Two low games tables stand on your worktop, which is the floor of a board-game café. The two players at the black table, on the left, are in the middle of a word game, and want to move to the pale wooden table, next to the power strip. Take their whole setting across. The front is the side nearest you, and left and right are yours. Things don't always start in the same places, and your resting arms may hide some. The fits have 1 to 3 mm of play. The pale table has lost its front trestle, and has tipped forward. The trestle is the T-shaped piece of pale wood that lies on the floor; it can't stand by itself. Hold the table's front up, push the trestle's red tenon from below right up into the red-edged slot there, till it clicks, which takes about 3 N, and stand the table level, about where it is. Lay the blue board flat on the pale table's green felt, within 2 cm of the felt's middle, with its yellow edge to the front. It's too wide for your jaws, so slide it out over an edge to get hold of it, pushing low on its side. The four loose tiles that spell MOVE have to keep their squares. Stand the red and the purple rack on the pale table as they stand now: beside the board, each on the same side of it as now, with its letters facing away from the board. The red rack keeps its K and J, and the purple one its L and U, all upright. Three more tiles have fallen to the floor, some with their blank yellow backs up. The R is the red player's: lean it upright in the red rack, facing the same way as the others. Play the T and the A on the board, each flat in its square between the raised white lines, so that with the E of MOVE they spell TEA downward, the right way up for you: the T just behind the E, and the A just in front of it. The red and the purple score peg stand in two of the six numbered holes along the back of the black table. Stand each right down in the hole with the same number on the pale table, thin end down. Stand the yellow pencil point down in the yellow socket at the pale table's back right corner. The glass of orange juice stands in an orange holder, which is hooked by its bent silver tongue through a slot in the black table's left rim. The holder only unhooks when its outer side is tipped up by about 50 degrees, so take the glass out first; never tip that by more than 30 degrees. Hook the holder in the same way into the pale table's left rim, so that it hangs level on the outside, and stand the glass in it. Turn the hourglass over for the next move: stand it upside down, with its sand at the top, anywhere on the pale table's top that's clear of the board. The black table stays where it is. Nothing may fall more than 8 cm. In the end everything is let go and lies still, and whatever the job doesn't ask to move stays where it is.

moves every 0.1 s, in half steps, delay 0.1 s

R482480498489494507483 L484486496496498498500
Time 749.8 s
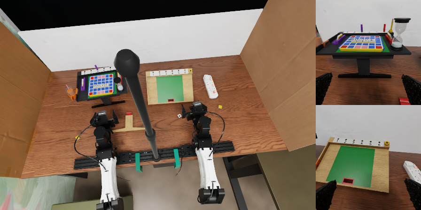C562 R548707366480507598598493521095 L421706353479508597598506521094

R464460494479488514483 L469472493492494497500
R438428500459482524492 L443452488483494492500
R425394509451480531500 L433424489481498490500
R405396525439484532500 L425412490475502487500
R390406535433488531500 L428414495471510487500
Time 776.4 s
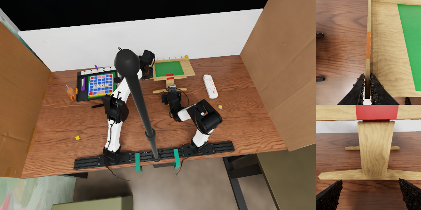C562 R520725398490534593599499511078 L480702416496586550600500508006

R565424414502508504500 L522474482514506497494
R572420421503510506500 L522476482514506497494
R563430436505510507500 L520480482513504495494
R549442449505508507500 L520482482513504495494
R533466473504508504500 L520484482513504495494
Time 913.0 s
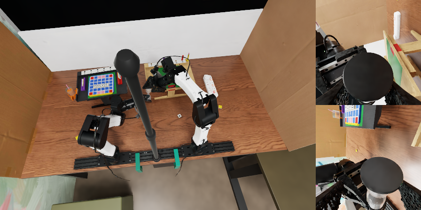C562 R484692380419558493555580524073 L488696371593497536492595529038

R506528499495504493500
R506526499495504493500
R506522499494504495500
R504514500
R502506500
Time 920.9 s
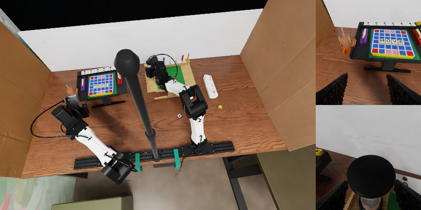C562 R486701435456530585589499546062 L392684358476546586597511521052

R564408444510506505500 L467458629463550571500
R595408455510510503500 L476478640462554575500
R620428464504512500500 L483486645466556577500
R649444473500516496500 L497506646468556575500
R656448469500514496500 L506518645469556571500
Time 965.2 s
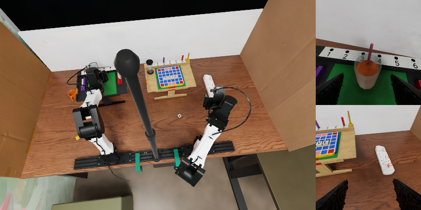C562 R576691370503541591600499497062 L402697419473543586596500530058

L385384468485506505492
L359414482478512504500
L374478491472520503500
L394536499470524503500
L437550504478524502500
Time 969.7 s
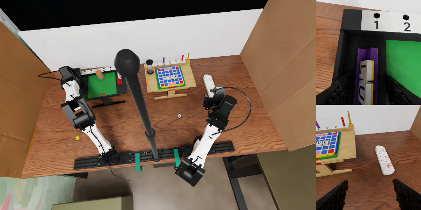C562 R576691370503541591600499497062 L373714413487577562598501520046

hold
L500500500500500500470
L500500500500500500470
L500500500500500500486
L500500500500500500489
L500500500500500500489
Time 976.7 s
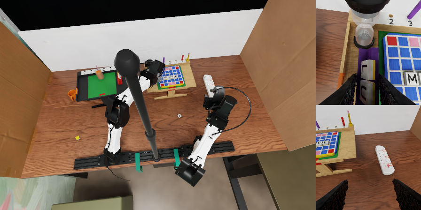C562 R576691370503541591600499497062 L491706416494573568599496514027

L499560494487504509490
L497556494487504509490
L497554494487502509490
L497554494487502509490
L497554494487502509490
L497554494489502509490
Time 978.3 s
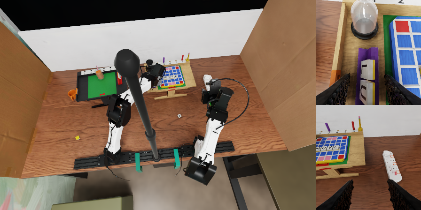C562 R568684379493543590600499508047 L491714414491578563599501512045

R432430618500508504500 L469348507517494488500
R419438608502510504500 L427366507515492487500
R409440603506512505500 L385390509513492487500
R396442596510512505500 L351408501511492487500
R392448592510512505500 L344422488509494489500
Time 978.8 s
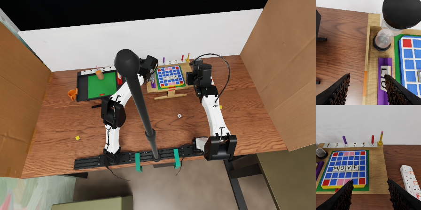C562 R545676402486547587599501515047 L478699414491577563599498517045

R389458587508512505500 L352430475511498489500
R387464587510512505500 L359432466511500489500
R379472580511512507500 L362436452513500489500
R374480572511510507500 L367438444517502492500
R368488557509510507500 L372444431519502494500
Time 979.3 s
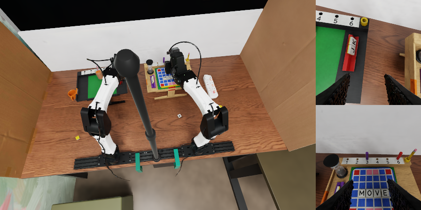C562 R516674419485545588599501517047 L443691409490576564597492525045

R364492549511508507500 L377448421520502496500
R360500536511508509500 L386452410522504498500
R359506528511508509500 L393456401522504500500
R358514514511508511500 L404464390526504505500
R359518504511508511500 L413470385527504509500
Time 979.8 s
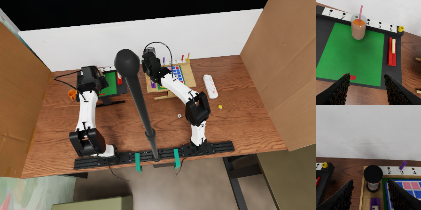C562 R483678425481542589598503519047 L414687391487569571594487530045

R362520490511506511500 L428480374529504513500
R363520482511506511500 L439488371528504519500
R366546475509506509500 L457500369530504525500
R366570469507508507500 L471508370529506531500
R383572464505508507500 L492518399523508530500
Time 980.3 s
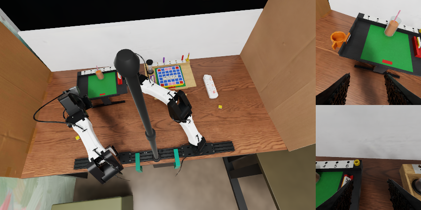C562 R451687419477537590597506523047 L394688362473554580592490537045

R399558462505508507500 L507520428517512528500
R432534475507508507500 L515510467512516519500
R455522487507508507500 L515496491507514513500
R493516509504510504500 L514482503507512509500
R520514526502512500500 L510484503506508505500
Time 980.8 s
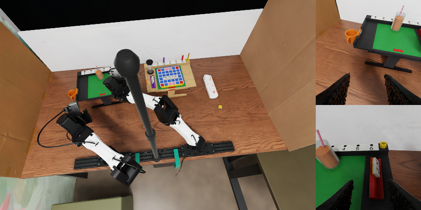C562 R433701411476537590597505524047 L393693349469544584594499535045

R520506524502512500500 L508484503506504505500
R516506520502510500500 L504484500506502505500
R514506520502508502500 L502488500
R512506519502508502500 L502494500
R512508517500506500500 L502496500
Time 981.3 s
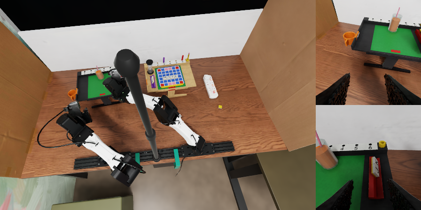C562 R433702411478537590597505522047 L394692350470542586595500533045

R512508519500506500500
R510506517500506500500
R509506515
R501500508
R498494502
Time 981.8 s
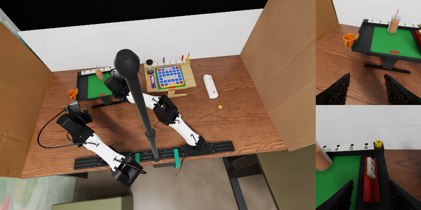C562 R435703413480537591598504519047 L394691350470541586595501532045

R498490500
R500494498
hold
hold
hold
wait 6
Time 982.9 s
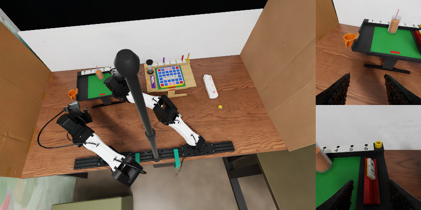C562 R435703413481537591598505519047 L394691349470541586594501533045

hold
R500518502498500498500
R500540504496502496500
R500554504497502494500
R500566504495502491500
R500574504493502489500
R500578504493500489500
R500562502495500491500
R502548502497500494500
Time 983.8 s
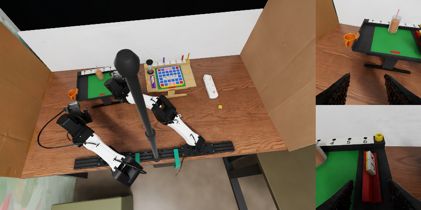C562 R434709414482539590598502519047 L394691349470541586594501533045

R502540500496500496500
R502540500497500494500
R504542500497500494500
R504542500497500494500
R504538500497500494500
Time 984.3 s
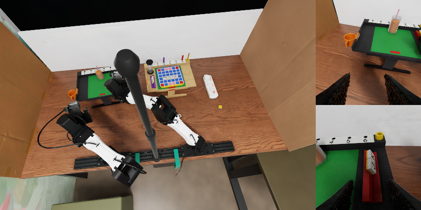C562 R434710414482539590598502519047 L394691349470541586594501533045

R502530500497500494500
R502514500
hold
hold
R502500500500500500469
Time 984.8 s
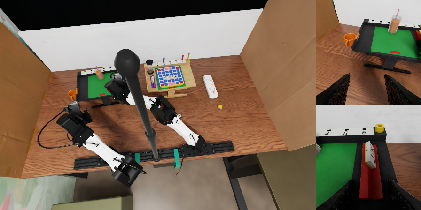C562 R434714414483540590598500519047 L394691349470541586594501533045

R502500500500500500469
R502502500498500500486
R502502500498500500490
R502500500500500500490
R502500500500500500490
R504464498502500504490
R506426497507500511490
R506390497507500513490
R508354497509500515490
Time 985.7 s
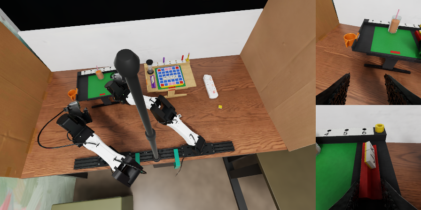C562 R435714414483541590598500518027 L394691349470541586594501533045

R539354488509500515490
R570362481510500519490
R601370472510500517490
R611380471511498515490
R614398469509498513490
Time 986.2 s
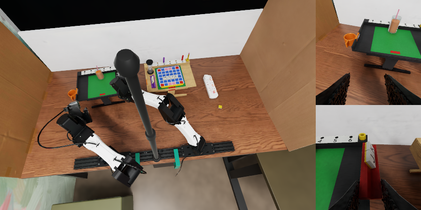C562 R449704410485542590599499517027 L394691349470541586594501533045

R610408469509496511490
R608412469509496509490
R606414468509494509490
R606416468507494507490
R608420467507494507490
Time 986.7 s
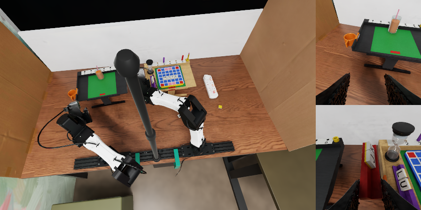C562 R475696404487542590599499515027 L394691349470541586594501533045

R608424469507494507490
R608430469506494505490
R607440479507492507490
R604448488509492507490
R600468502510492505490
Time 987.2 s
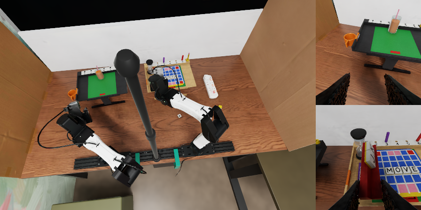C562 R501689400489542590599500512027 L394691349470541586594501533045

R593480513510490505490
R588498523510488503490
R584504528508486501490
R577516534506484501490
R574522540506482501490
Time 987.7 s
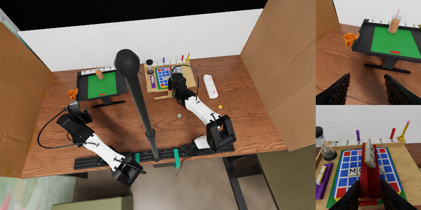C562 R527694406493542591600500508027 L394691349470541586594501533045

R570516539506482499490
R567520537504482498490
R553512533506480499490
R543504530510482499490
R522504522510482499490
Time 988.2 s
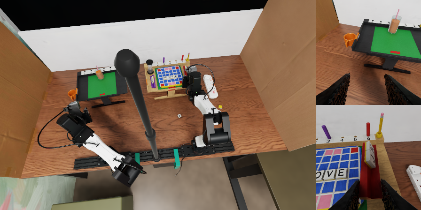C562 R548702414494541591600500507027 L394691349470541586594501533045

R508508517508484499490
R495514510504486500490
R490518503502488500490
R486504503502490500490
R485490505506492501490
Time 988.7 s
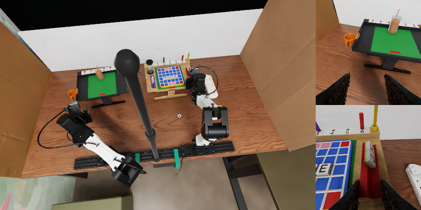C562 R553710416491543590599500510027 L394691349470541586594501533045

R487476507508492501490
R487476507508492501490
R487476507508492501490
R489476507508492499490
R491476505508494499490
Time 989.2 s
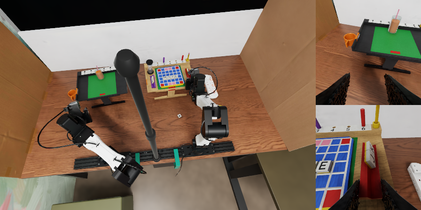C562 R552710416489543590599500512027 L394691349470541586594501533045

R493478505506496499490
R495482506
R497482506
R498482504
R498482504
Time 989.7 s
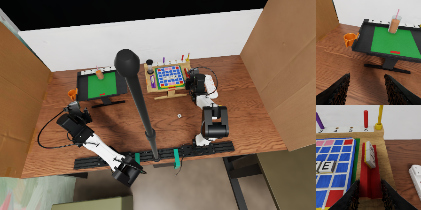C562 R551710416488542590599500514028 L394691349470541586594501533045

R500482504
R500482504
R500484504
R500490502
R498492500
R498494500
R500496500
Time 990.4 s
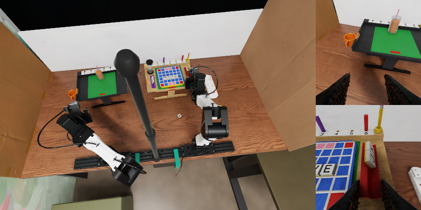C562 R551708416488541590599500514028 L394691349470541586594501533045

hold
hold
hold
R500514500502500500490
R500528498
R500544496
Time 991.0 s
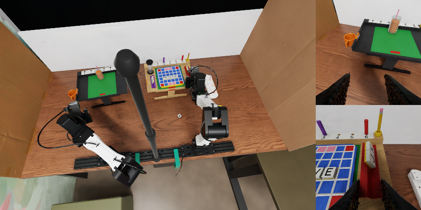C562 R551705417488537592599499514028 L394691349470541586594501533045

R499572488490502501490
R500586484484502500490
R502590482482502500490
R502576484484502502490
R501568486484502502490
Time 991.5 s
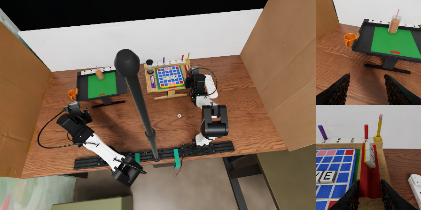C562 R551706418487533594599498514028 L394691349470541586594501533045

R502562484484502500490
R502560484484502500490
R502560484484502500490
R502560484484502500490
R501550488488502501490
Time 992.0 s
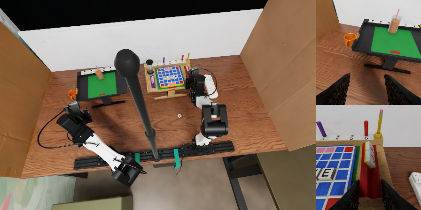C562 R551709417488535593599499514028 L394691349470541586594501533045

R501530492492502501490
R500512498
hold
hold
hold
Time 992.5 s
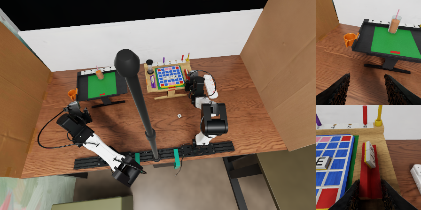C562 R552714416488539591599500513028 L394691349470541586594501533045

hold
hold
R500500500500498500519
R500500500500498500519
R500500500500498500513
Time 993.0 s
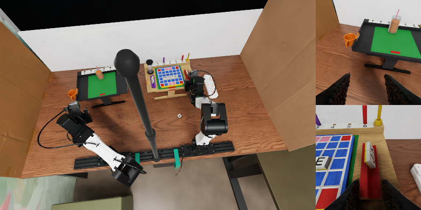C562 R552714416488539591599500513039 L394691349470541586594501533045

hold
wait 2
R502452498506500499500
R502404496512500499500
R490386477510496499500
R481374468514492497500
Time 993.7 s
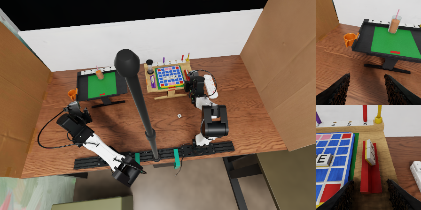C562 R551712414488542590599500513046 L394691349470541586594501533045

R469442427499486494500
R457516391485482490500
R451562370475476487500
R455586365471474487500
R454584379471472485500
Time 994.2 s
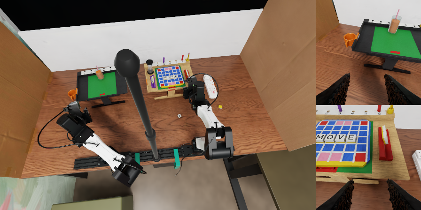C562 R546712394483553583598498521046 L394691349470541586594501533045

R449586388470466483500
R447600404464464478500
R452608415460464476500
R468596437464472480500
R487584452468482483500
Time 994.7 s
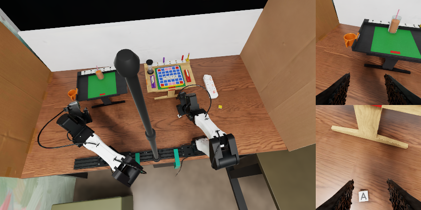C562 R535732373473575560590497543046 L394691349470541586594501533045

R501552474479492488500
R505532486489498493500
R507514493496500496500
R505508494
R504506496
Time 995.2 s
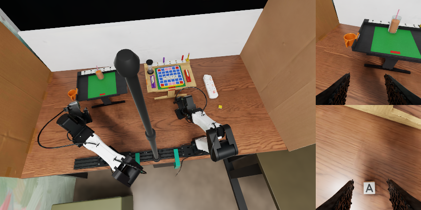C562 R534740369475583550588498547046 L394691349470541586594501533045

R504504496
R504504496
R504504496
R504504496
R502502498
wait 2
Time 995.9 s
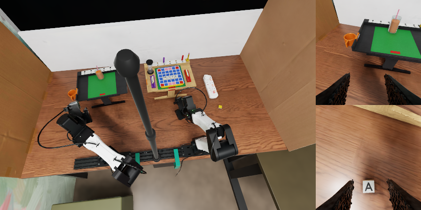C562 R535741369476584549588498547046 L394691349470541586594501533045

hold
hold
R503520494492500497500
R505540486482500494500
R506552482479502494500
R506548482480502494500
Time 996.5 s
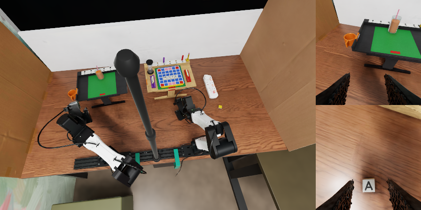C562 R535745367478587545588498548046 L394691349470541586594501533045

R505536486484502496500
R505532486486502497500
R503520492490502497500
R502512496
R500506498
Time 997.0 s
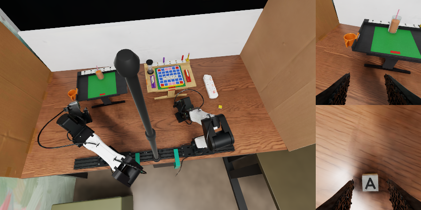C562 R536751365481591537588500548046 L394691349470541586594501533045

hold
hold
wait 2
R500502500498502502464
R500502500498502502464
R502502500498502500483
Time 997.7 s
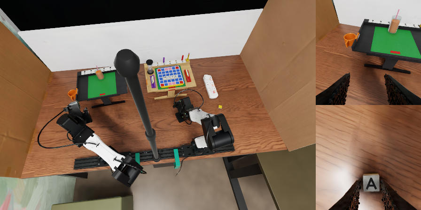C562 R536751364480591536588500548024 L394691349470541586594501533045

R502502500498502500490
R502502500498502500490
R502502500498502500490
R499482510508502503490
R496462520518502506490
R496414544527506509490
R496374562533508511490
R496348576523512508490
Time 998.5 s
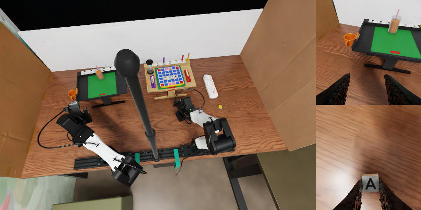C562 R535746366479588542588498548021 L394691349470541586594501533045

R497330590515516508490
R500332602510522505490
R501340615508526505490
R502356625506530505490
R505362631505532507490
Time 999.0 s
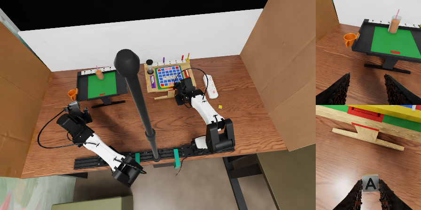C562 R533717383481587546592498540021 L394691349470541586594501533045

R506380641505536507490
R505396647505538507490
R507452631504534504490
R509498611504530504490
R509526567500520502490
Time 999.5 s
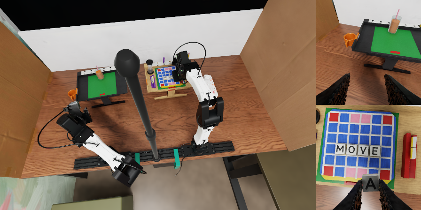C562 R531701410488587548597500523021 L394691349470541586594501533045

R504524543498514502490
R506522519496508500490
R507528509494506499490
R507518507
R506510505
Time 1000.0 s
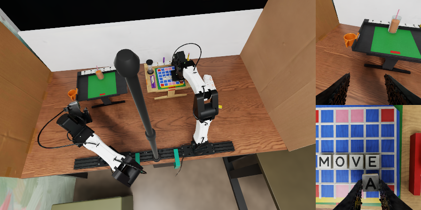C562 R531710415492590543598500518021 L394691349470541586594501533045

R506506505
R508506505
R508504505
R508504503
R508504503
R506502503
R506502503
R506502503
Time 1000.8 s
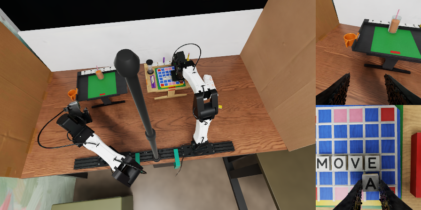C562 R531710415492590543599501517021 L394691349470541586594501533045

R506500503
R504500500
hold
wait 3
R500504500
R500508500498500500490
